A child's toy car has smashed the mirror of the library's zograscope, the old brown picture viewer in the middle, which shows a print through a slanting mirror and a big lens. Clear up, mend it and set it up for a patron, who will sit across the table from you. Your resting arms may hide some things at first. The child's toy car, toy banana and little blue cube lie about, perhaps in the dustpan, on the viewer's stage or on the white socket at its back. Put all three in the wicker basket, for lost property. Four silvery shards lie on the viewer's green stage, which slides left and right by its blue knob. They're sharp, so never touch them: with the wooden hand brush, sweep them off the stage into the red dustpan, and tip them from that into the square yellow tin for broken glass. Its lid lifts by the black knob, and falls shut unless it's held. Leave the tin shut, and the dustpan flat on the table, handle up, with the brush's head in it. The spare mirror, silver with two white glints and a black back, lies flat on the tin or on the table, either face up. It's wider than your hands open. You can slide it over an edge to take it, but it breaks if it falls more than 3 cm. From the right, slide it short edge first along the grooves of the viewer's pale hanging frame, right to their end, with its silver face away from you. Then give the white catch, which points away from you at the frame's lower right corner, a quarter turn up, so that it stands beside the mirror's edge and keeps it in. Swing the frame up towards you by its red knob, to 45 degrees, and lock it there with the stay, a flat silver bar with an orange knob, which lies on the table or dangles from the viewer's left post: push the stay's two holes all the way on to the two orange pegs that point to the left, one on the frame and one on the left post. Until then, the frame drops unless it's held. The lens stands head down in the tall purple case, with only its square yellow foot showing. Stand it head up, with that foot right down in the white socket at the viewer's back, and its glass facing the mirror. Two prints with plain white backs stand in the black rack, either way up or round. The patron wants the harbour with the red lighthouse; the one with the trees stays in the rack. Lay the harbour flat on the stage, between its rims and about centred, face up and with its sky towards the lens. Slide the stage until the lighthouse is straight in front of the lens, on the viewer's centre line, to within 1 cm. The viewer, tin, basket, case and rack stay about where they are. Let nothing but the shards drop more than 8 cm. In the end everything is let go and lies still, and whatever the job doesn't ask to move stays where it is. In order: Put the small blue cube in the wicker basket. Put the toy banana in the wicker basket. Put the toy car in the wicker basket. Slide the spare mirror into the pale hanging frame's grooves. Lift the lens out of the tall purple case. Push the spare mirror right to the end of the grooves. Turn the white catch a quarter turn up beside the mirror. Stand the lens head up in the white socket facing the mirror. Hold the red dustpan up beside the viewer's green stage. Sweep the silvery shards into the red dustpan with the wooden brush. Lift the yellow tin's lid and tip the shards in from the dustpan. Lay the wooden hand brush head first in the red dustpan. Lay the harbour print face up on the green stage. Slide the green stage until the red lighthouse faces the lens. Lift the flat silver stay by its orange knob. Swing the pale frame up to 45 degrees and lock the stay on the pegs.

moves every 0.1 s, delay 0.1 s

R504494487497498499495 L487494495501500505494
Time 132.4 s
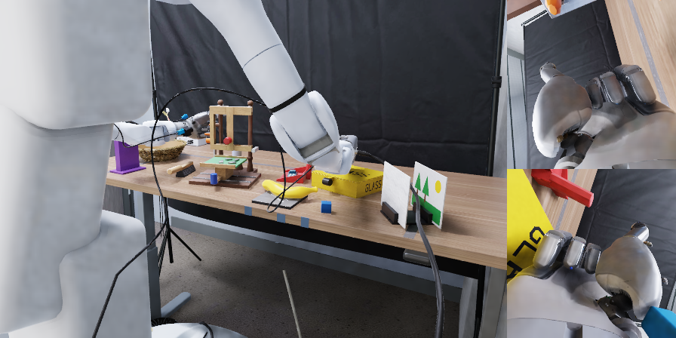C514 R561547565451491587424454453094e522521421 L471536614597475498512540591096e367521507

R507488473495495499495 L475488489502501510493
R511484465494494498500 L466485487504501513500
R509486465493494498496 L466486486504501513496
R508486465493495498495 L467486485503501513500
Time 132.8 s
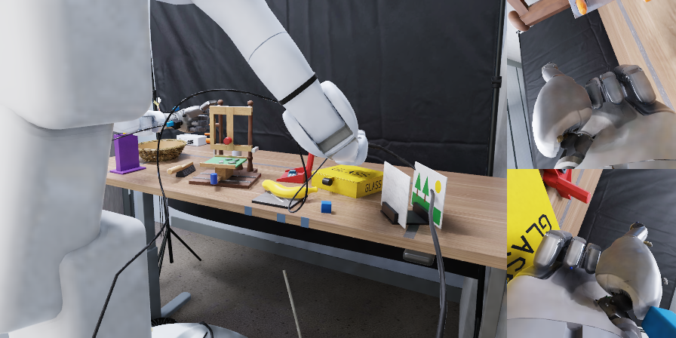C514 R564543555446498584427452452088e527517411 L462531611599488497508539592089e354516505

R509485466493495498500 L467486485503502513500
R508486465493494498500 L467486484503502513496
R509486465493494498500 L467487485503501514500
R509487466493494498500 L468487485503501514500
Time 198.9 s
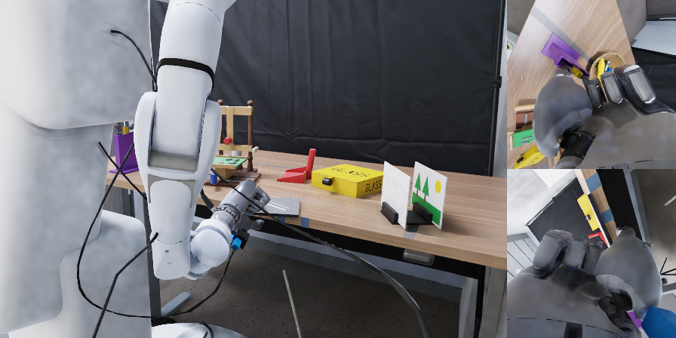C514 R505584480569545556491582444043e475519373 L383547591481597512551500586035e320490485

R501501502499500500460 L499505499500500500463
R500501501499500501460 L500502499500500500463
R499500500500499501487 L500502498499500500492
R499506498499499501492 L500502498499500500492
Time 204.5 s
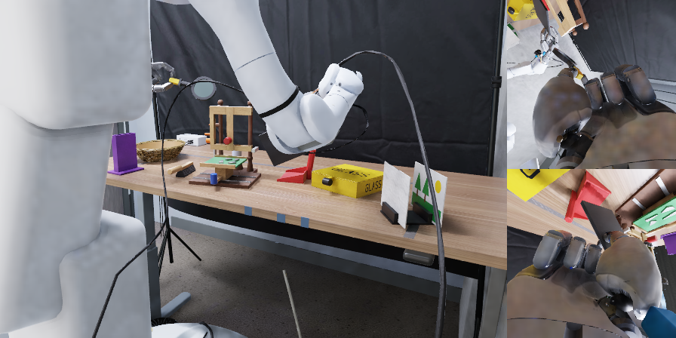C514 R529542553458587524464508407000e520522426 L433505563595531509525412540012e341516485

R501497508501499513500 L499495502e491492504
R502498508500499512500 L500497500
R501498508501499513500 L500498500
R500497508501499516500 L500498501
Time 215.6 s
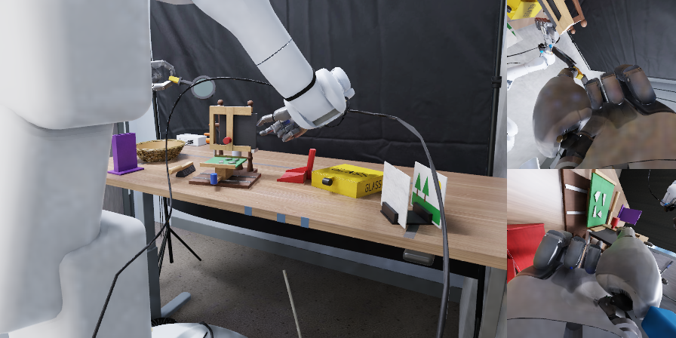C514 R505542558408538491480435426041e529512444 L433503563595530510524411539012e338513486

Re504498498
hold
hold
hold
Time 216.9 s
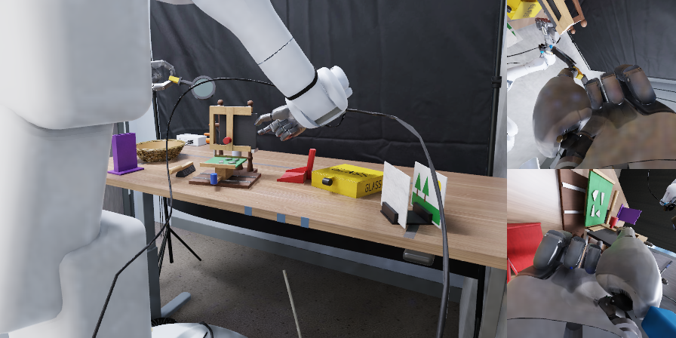C514 R503542559408539491480436426041e530511444 L433503563595530510524411539012e338513486

R491502501e504497497
R492503500
R492501502
R492500502
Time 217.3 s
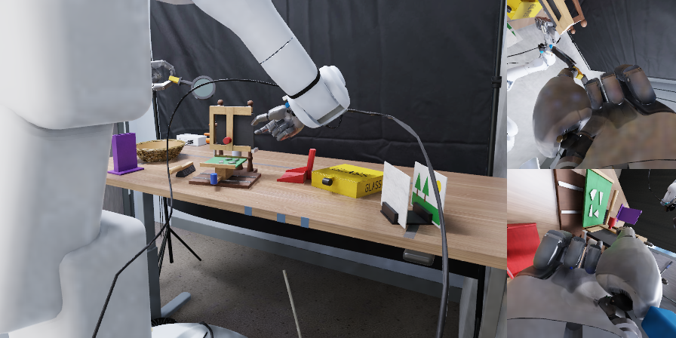C514 R500542559408539491480436426041e531511443 L433503563595530510524411539012e338513486

R491500502
R490500502
R490501502
R491502502
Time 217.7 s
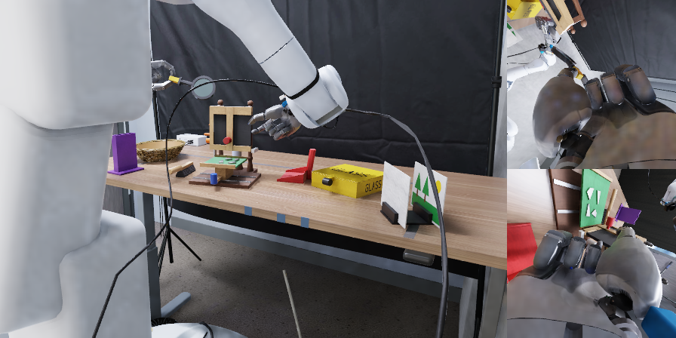C514 R498542560408539491480436426041e530511443 L433503563595530510524411539012e338513486

R494502501
R497501500e502499498
R497501499e503498498
R500500500
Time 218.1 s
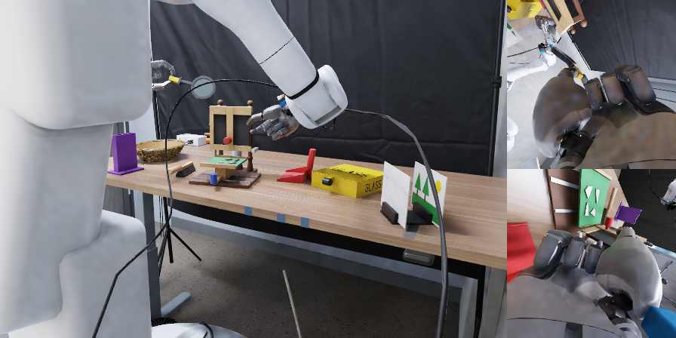C514 R497542561408539492479436426041e530511444 L433503563595530510524411539012e338513486

hold
hold
hold
hold
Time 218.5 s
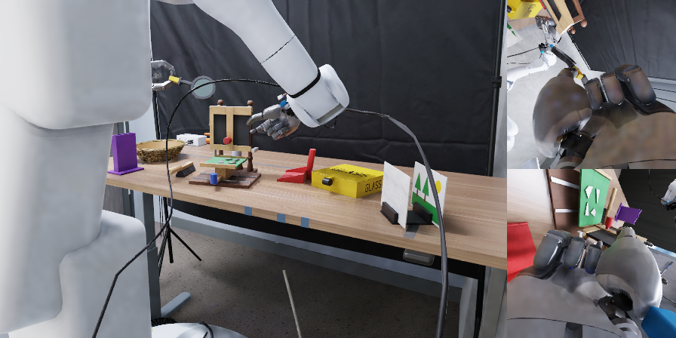C514 R497542561408539491480436426041e531511444 L433503563595530510524411539012e338513486

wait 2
R512506498
R524511496500501501500
R525523503
R518531510
R508527510
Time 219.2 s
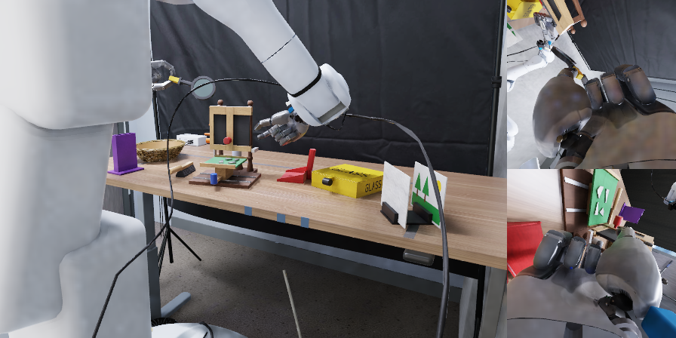C514 R504548561408538492480436426041e531510445 L433503563595530510524411539012e338513486

R504527512
R504531515
R502528513
R493514510
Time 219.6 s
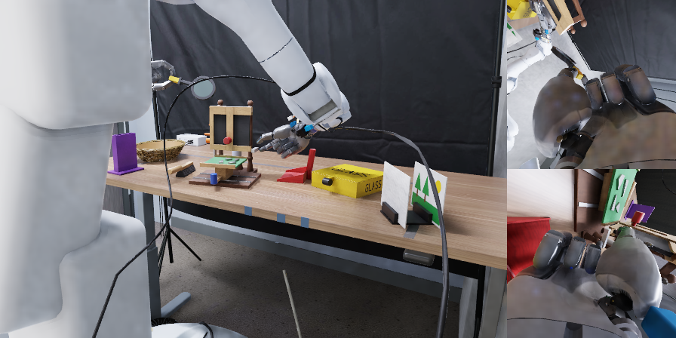C514 R505559566408538492480436426041e528509452 L433503563595530510524411539012e338513486

R485502510
R486489507
R493480503
R498475496
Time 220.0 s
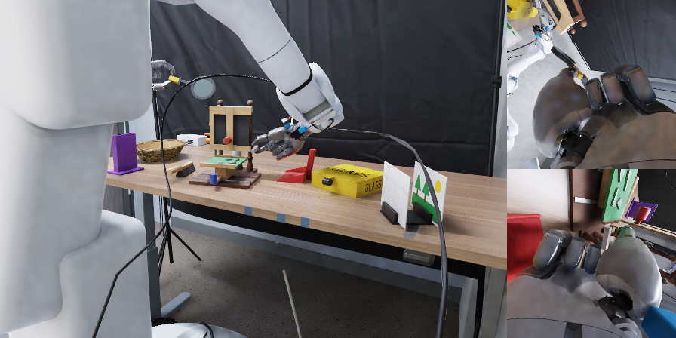C514 R501559569408538492480435426041e526509454 L433503563595530510524411539012e338513486

R500475491
R498480485
R496484481
R495491477
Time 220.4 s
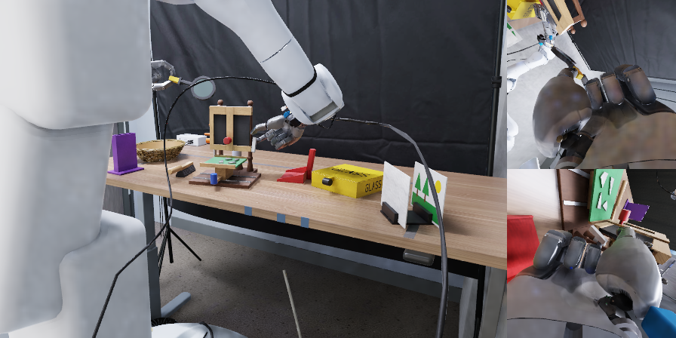C514 R500549565408538492480436426041e529510449 L433503563595530510524411539012e338513486

R494496476e508504473
R494499476e507503473
R495501475
R496502484
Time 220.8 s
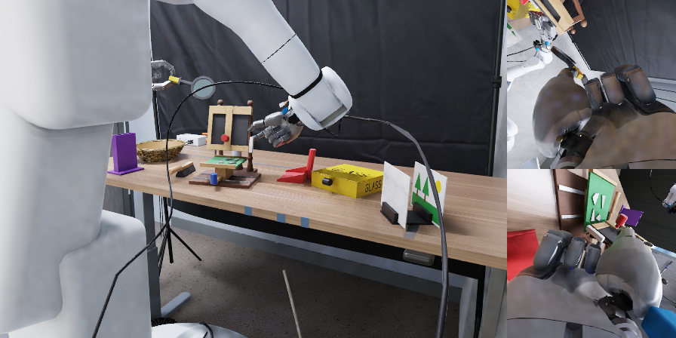C514 R497547557408538492480436426041e531512440 L433503563595530510524411539012e338513486

R500502493
R503502506
R506502514
R507501519
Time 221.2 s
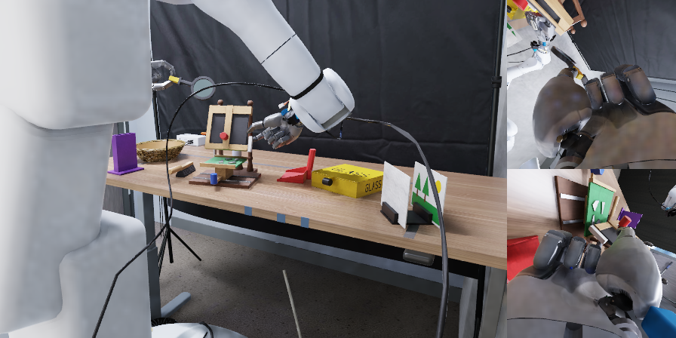C514 R497547556408538492480436426041e531512438 L433503563595530510524411539012e338513486

R506501520
R511498517
R514496512
R512496507
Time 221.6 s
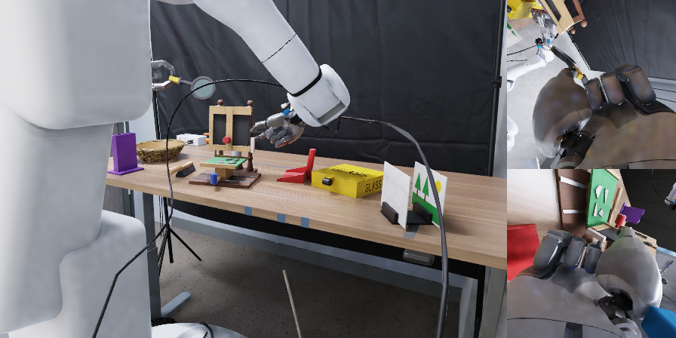C514 R500547562408538492480436426041e531510445 L433503563595530510524411539012e338513486

R510496503
R508497501
R509497500
R510496500
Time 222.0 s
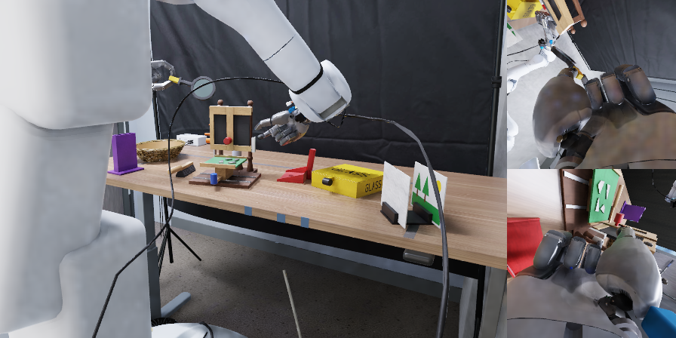C514 R504546563408538492480436426041e532508447 L433503563595530510524411539012e338513486

R510496499
R510496500
R510497500
R507498500
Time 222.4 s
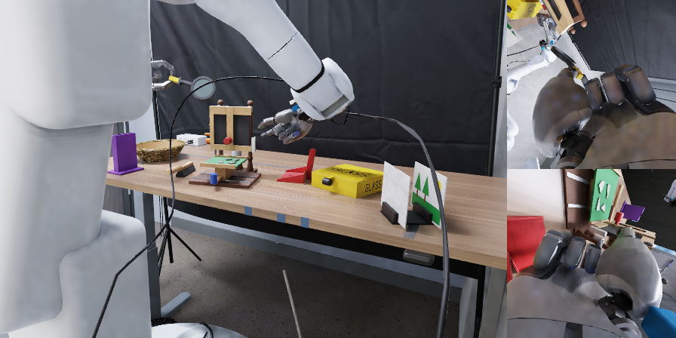C514 R506545563408538491480436426041e533507447 L433503563595530510524411539012e338513486

R504498500
R502499500
R502499500
R502500500
R502500499
Re504496499
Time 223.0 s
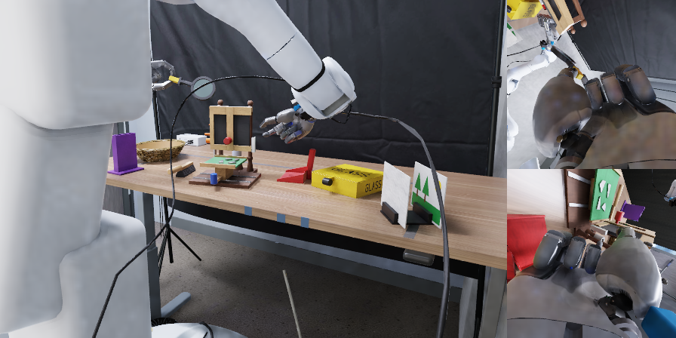C514 R508544563408538492480436426042e533506447 L433503563595530510524411539012e338513486

hold
hold
hold
hold
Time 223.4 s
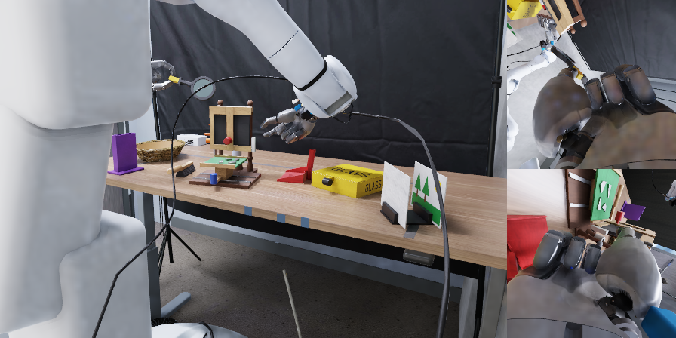C514 R508545563408538492480436426042e534506447 L433503563595530510524411539012e339513486

hold
R500486501505498504500 L506499500499500499492
R500472502510497508500 L512499500498499498492
R501466503509498508500 L515498499498499498492
R499465502507499506500 L514498498498499498492
R497468502505498505500 L512497499
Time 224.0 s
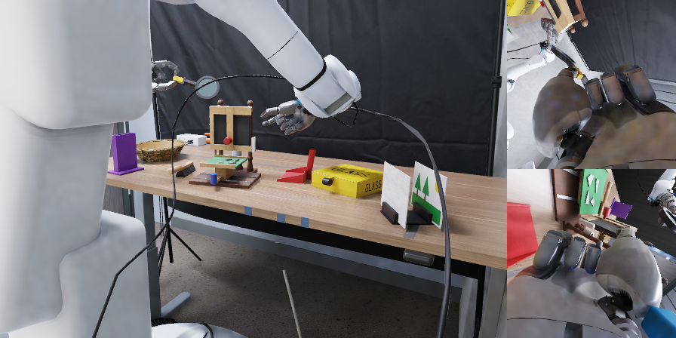C514 R508534564405531493488443419042e534506447 L437503564595528510522412541012e340515485

R495466501505498505500 L512498499499500498492
R493464501505498505500e507493498 L512497500499499497492
R493466500504498504500e508493498 L511497499
R491472499503498503496 L512497499499499498492
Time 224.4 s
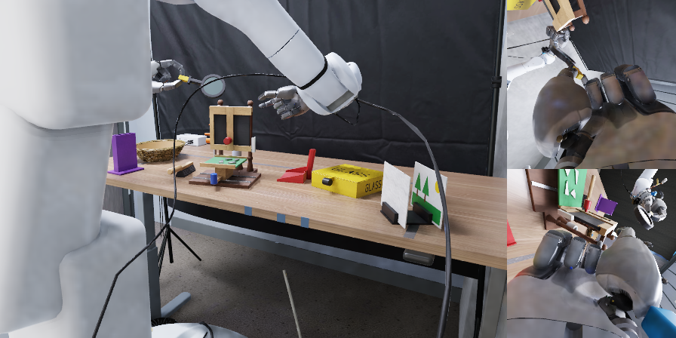C514 R505520564403524492494448415042e535504447 L441503563596526511519412543012e342517484

R487472498503498504500 L511497500
R488474498503498505500 L511498499498500498492
R492483498502499504500 L507498499
R490490498502499504500 L507499499
